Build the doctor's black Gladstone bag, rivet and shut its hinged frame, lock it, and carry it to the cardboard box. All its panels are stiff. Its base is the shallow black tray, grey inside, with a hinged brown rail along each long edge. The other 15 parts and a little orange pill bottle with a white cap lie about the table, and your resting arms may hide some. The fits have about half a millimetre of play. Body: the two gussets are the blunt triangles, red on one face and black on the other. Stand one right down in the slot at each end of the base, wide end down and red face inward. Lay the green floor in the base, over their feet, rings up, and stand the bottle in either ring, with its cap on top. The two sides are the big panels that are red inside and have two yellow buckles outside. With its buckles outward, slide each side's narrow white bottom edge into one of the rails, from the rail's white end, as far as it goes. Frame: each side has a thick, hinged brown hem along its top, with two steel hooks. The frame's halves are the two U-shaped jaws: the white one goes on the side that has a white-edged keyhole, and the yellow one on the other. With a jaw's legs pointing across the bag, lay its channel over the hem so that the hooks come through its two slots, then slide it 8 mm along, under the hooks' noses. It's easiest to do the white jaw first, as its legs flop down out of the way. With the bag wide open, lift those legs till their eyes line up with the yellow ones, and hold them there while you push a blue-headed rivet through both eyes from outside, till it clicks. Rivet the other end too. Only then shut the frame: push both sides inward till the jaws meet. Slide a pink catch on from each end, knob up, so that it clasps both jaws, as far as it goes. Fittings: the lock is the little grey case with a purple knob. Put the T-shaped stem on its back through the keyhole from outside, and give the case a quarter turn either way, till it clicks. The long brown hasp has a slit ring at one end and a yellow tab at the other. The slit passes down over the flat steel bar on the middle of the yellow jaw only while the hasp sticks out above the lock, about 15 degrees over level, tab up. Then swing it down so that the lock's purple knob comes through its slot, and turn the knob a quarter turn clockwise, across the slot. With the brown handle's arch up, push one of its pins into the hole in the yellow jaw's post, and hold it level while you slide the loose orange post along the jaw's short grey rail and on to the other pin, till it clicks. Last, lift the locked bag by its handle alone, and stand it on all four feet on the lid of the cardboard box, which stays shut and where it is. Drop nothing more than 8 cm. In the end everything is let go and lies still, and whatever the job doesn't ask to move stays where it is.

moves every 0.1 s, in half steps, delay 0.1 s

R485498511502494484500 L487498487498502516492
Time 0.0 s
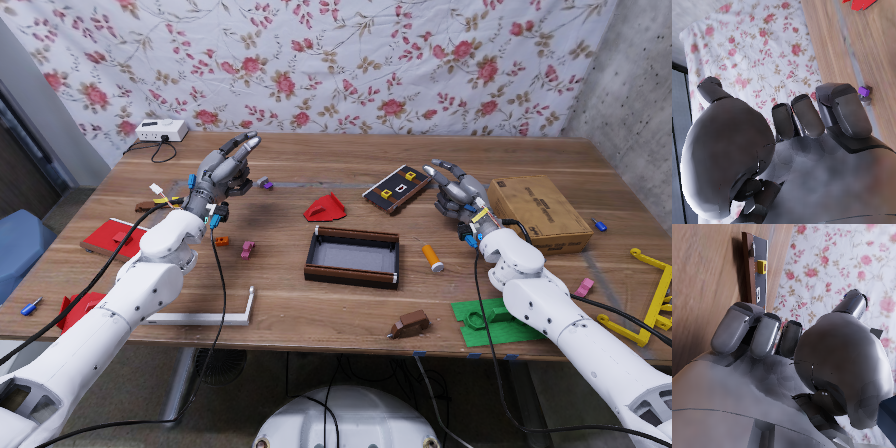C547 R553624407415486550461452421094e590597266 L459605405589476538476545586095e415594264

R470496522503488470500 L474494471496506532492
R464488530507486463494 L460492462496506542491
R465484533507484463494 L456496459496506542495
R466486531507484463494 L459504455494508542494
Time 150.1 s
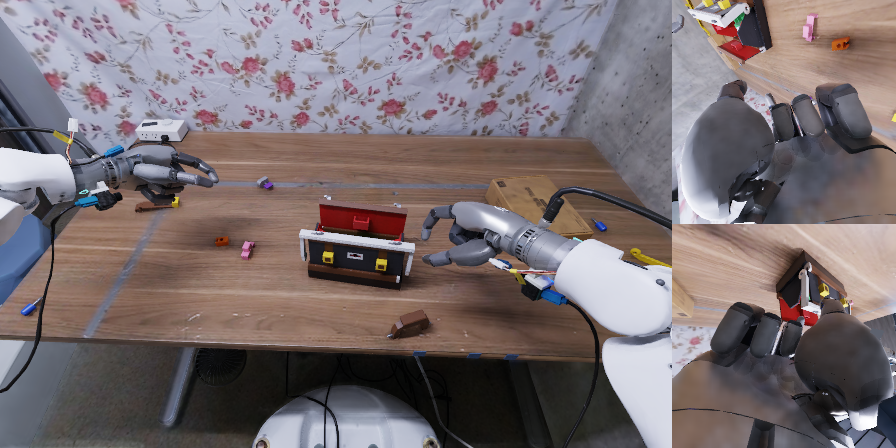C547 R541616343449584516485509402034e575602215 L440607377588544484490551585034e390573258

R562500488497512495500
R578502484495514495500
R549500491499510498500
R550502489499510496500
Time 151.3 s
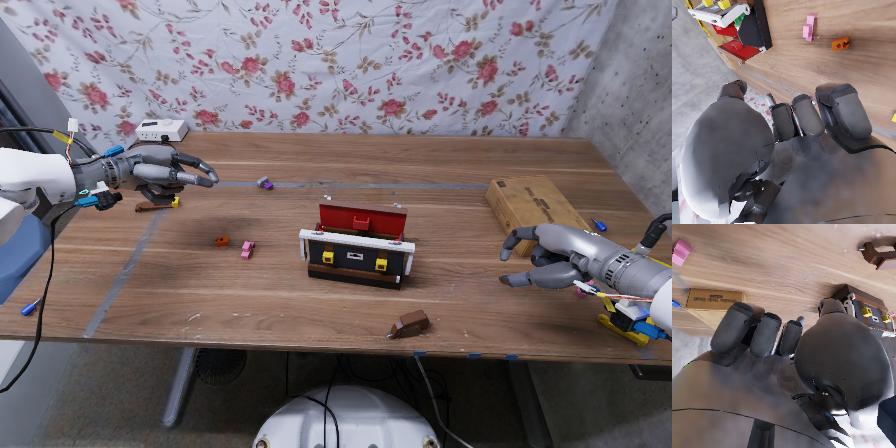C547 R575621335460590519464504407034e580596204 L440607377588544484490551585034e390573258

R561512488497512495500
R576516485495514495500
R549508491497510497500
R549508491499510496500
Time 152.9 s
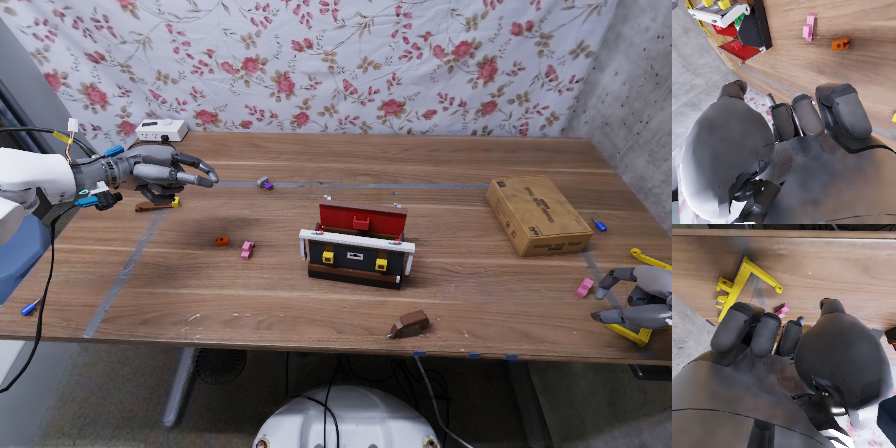C547 R615635325474595519440500420034e585592199 L440607377588544484490551585034e390573258

R558516491497510495500
R569520488497512495500
R550510496499508496500
R539504499501508496500
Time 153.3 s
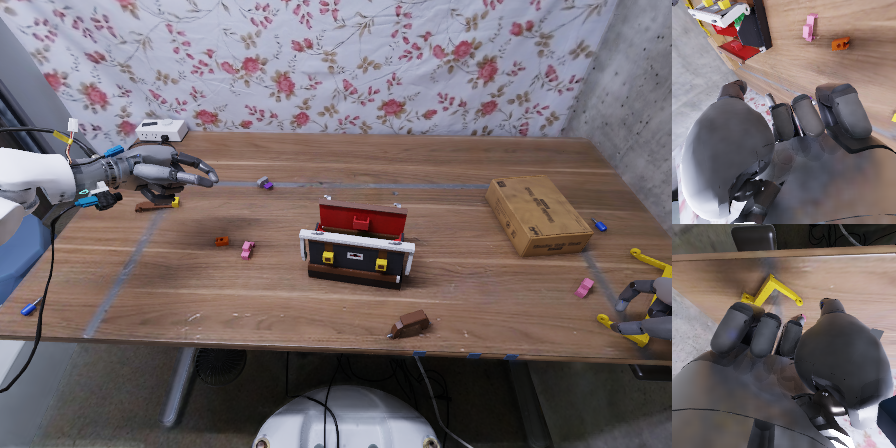C547 R626640322478596517435498424034e586592199 L440607377588544484490551585034e390573258

R537504499501506496500
R538506497501506496500
R533502500500506498500
R524500502500504498500
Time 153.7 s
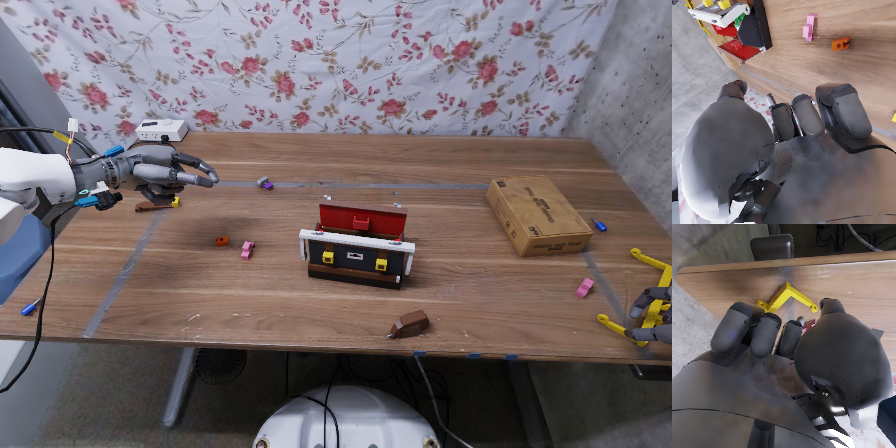C547 R631642321480596517432499427034e587591199 L440607377588544484490551585034e390573258

R522498503
R520498503500504498500
R519496505
R518496504501502496500
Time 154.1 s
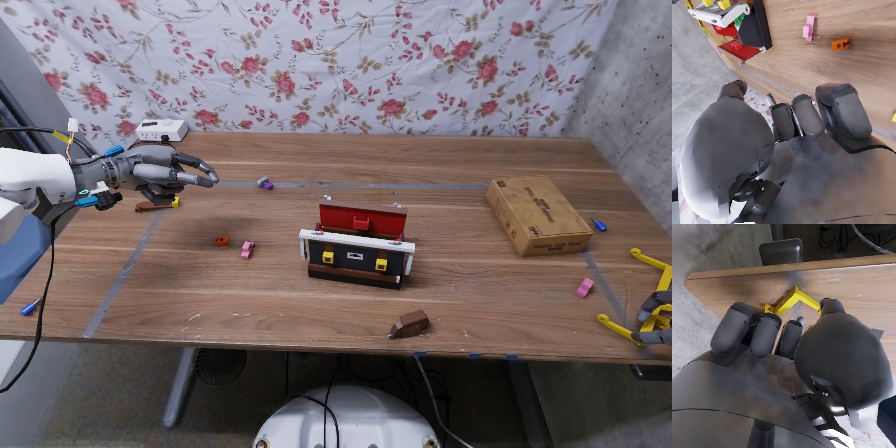C547 R634643320481597517430499428034e588591200 L440607377588544484490551585034e390573258

R518498502
R513494505
R507492506
R504490507
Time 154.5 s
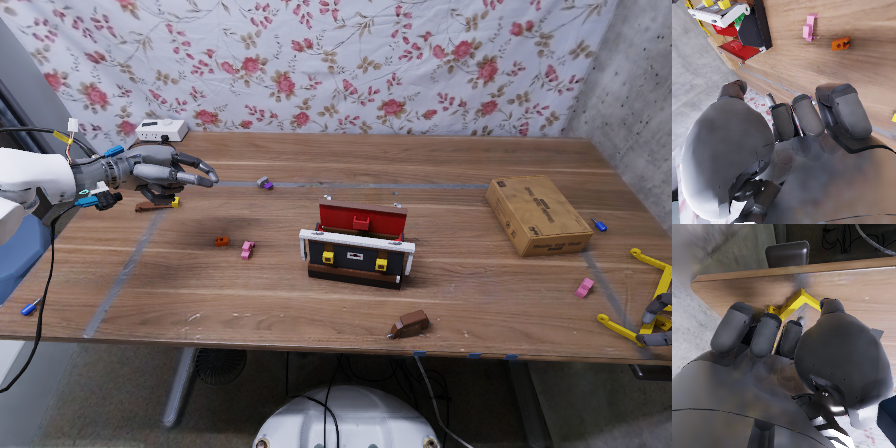C547 R637644320482597516430499429034e588591200 L440607377588544484490551585034e390573258

R504490507
R504490507
R502490507
R501494504
R501496504
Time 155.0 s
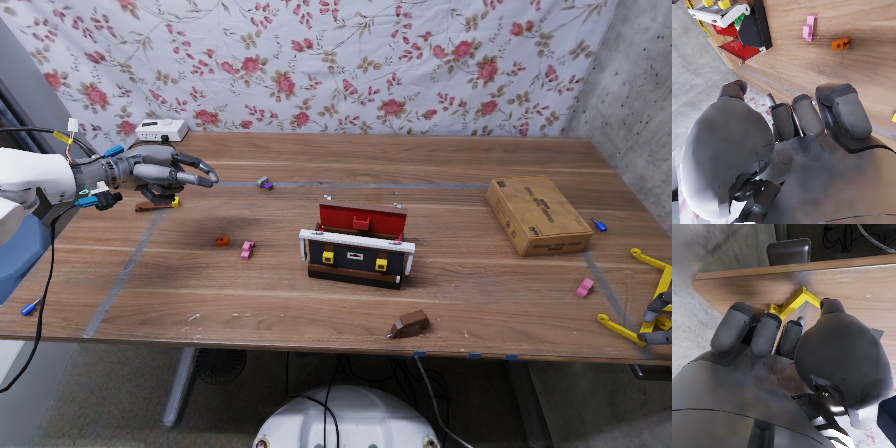C547 R637643320483597517430500429034e588592200 L440607377588544484490551585034e390573258

hold
hold
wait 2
R502494500499488494500
R504486501497472485500
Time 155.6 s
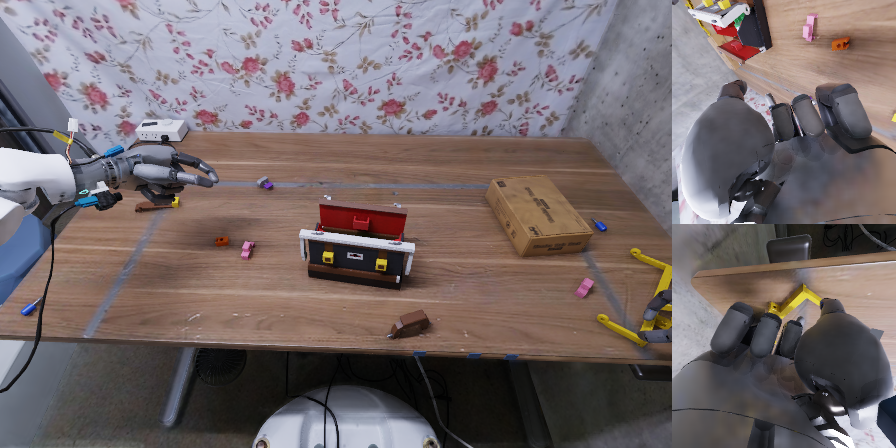C547 R637642321483597517432501426034e591590201 L440607377588544484490551585034e390573258

R509484498497466479500
R511488497495466478500
R511490497494464480500
R513488497495464478500
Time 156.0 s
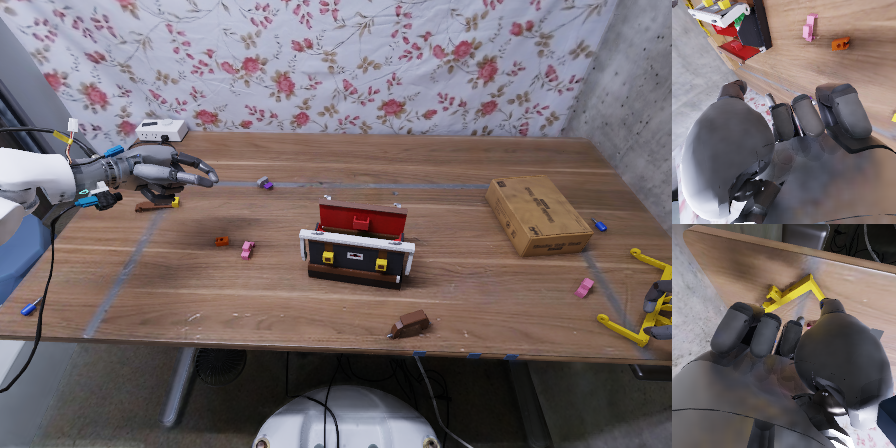C547 R637639322493599513454508412034e599585201 L440607377588544484490551585034e390573258

R513488497497466479500
R511490497495464478500
R511494497495464478500
R513494499495466478500
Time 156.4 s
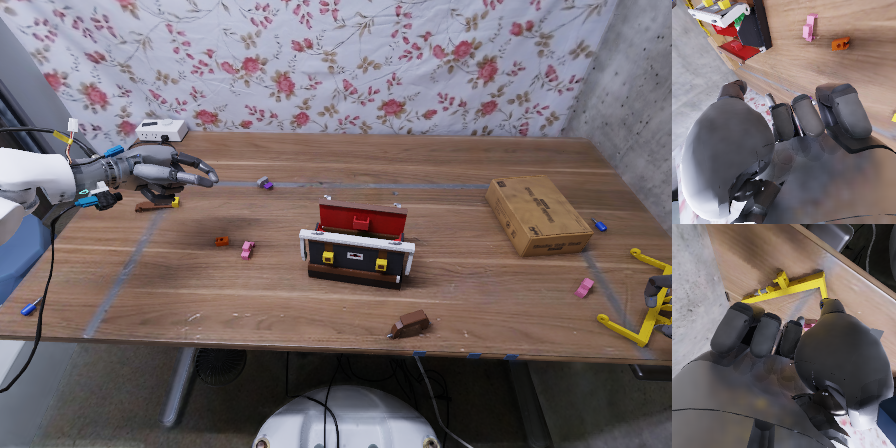C547 R638636322503599511475512404034e608579202 L440607377588544484490551585034e390573258

R511498498494466480500
R511500498497464479500
R511502498497464479500
R511504498494466480500
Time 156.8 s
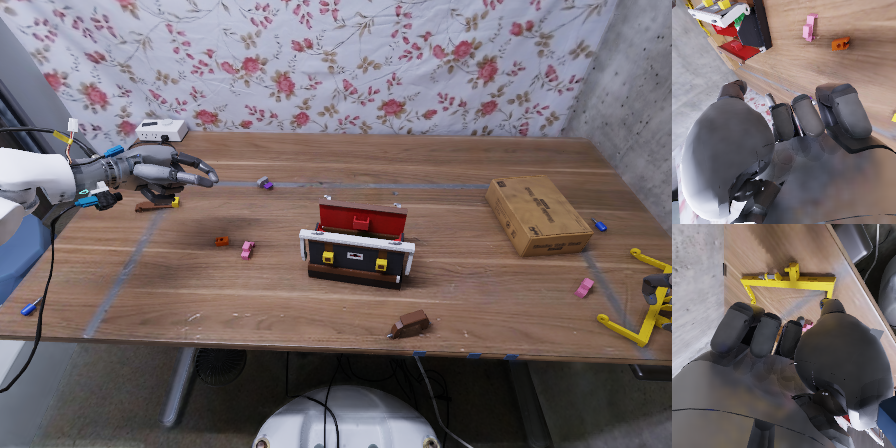C547 R639635323515598512502512401034e616573207 L440607377588544484490551585034e390573258

R510506500494466480500
R510508502497464479500
R508512502497464479500
R505514503496464481500
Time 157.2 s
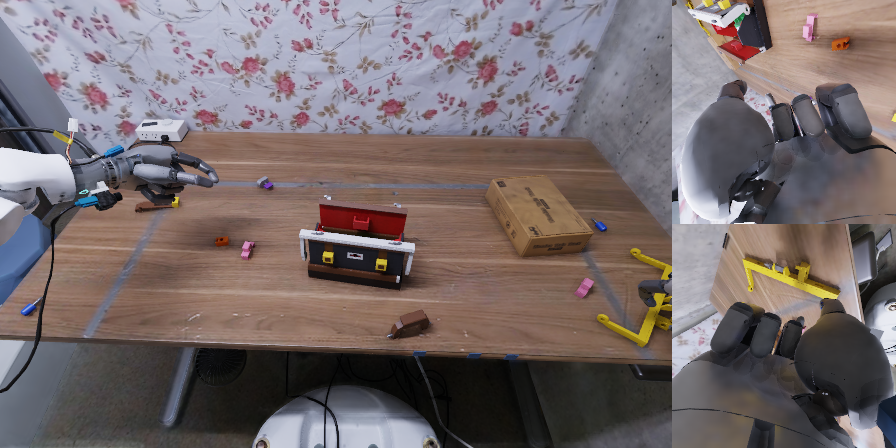C547 R641636323526595515528508404034e622567212 L440607377588544484490551585034e390573258

R503516503496464481500
R506518501496464481500
R504520499496466481505
R505522497494470482505
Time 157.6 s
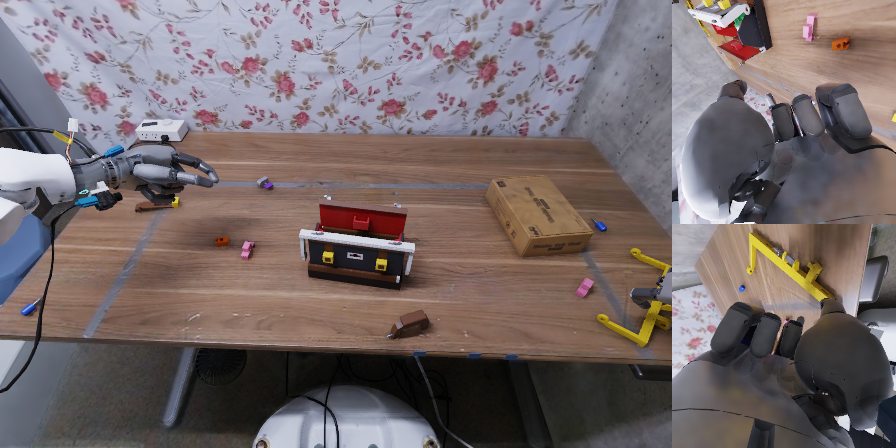C547 R643639324535591523554500416036e626561218 L440607377588544484490551585034e390573258

R501516496495478486500
R503516497497478487500
R505518497497474485500
R501518496497476487500
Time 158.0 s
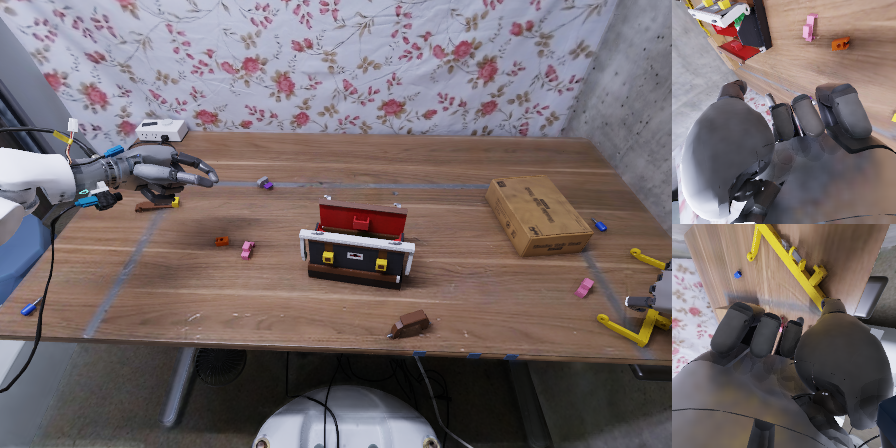C547 R643641324539588527566494425038e629557220 L440607377588544484490551585034e390573258

R501512494498488493500
R501508494
R501506494
R501504496
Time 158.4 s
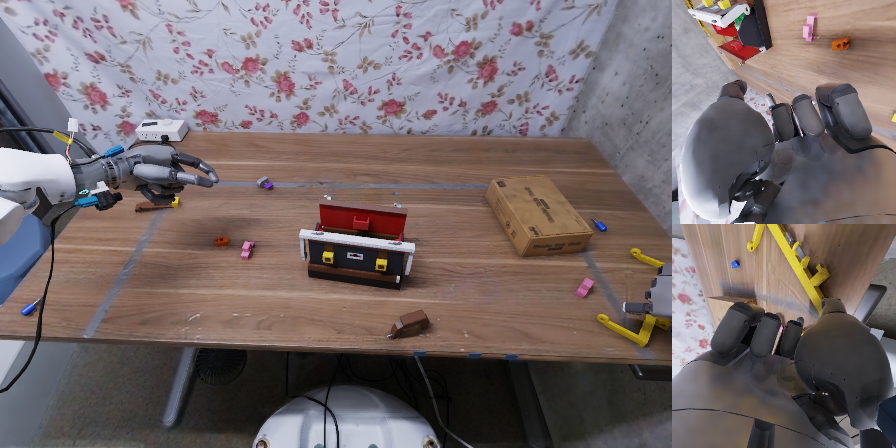C547 R643643324540587530571491430038e630555222 L440607377588544484490551585034e390573258

R501504496
R501504496
R503504497
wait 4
R509516506
R514528512
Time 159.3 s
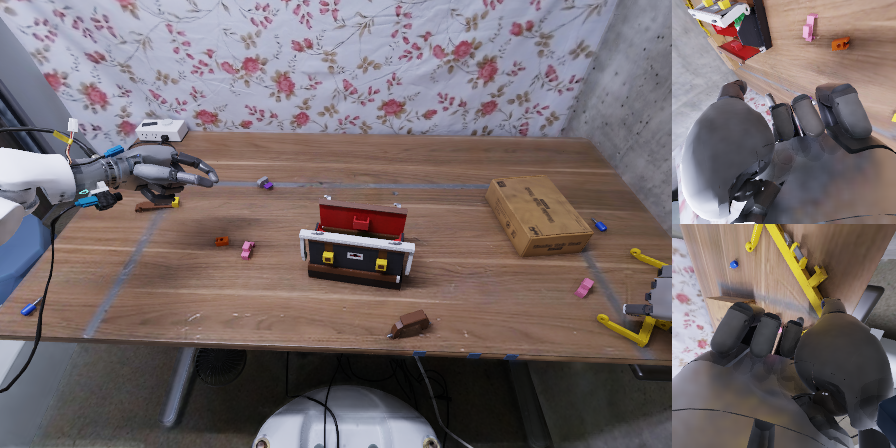C547 R644644324540587529571491430038e630555223 L440607377588544484490551585034e390573258

R516528512
R513520515
R508510510
R506506510500500498487
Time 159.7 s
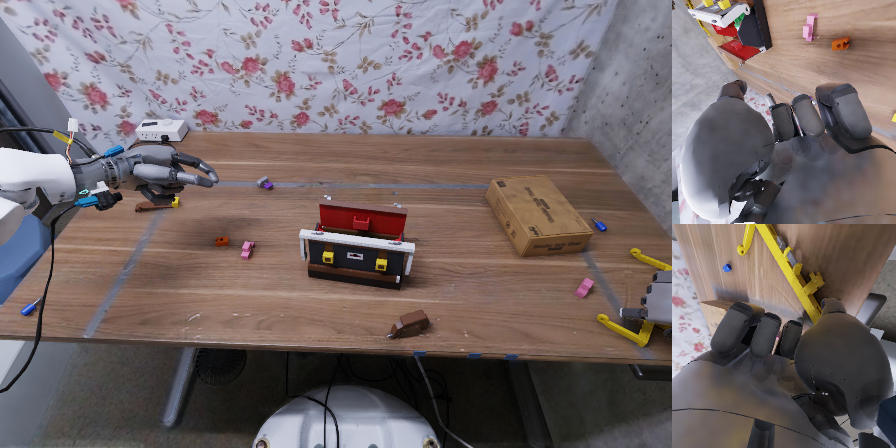C547 R646649325540587529571490430038e630555226 L440607377588544484490551585034e390573258

R506506510500500500487
R508510510500500500494
R510508511
R506506510
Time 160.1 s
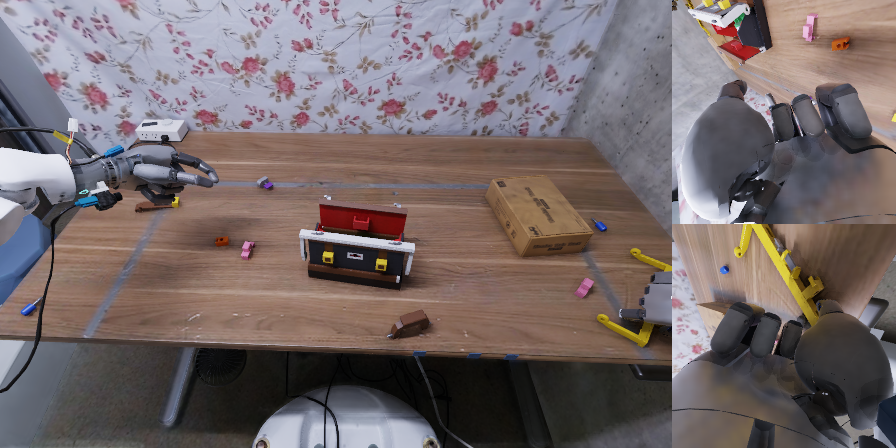C547 R647651326540587528571490430027e630556228 L440607377588544484490551585034e390573258

R504506507500500500492
R501506506500500500492
R501502506502500499479
R501498506502500499483e496510499
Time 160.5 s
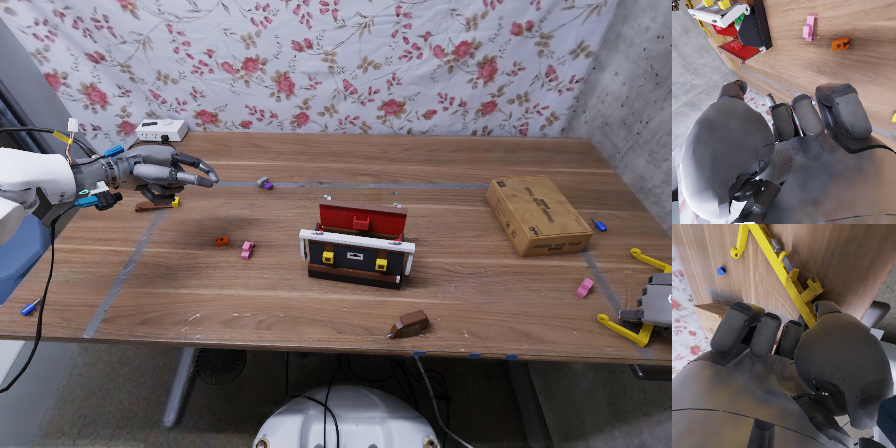C547 R648653327541587528571490430003e630556229 L440607377588544484490551585034e390573258

hold
R499496504
R499494506
R499496506
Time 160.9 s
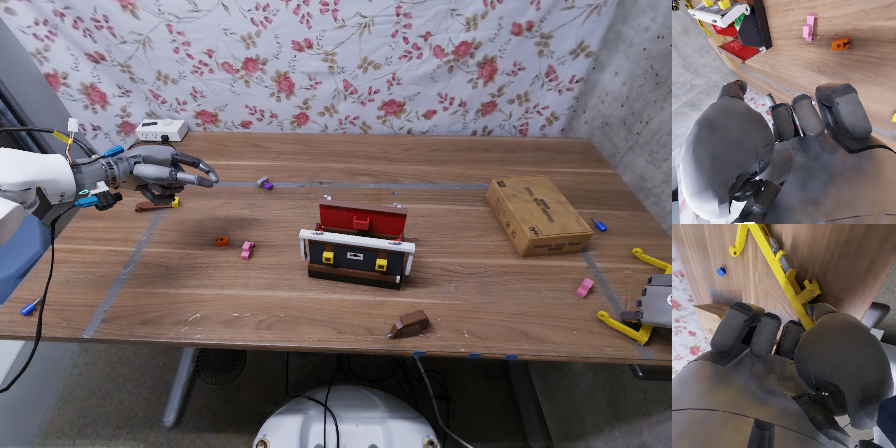C547 R648653327541587529571489430003e630557229 L440607377588544484490551585034e390573258

R499498504
hold
hold
hold
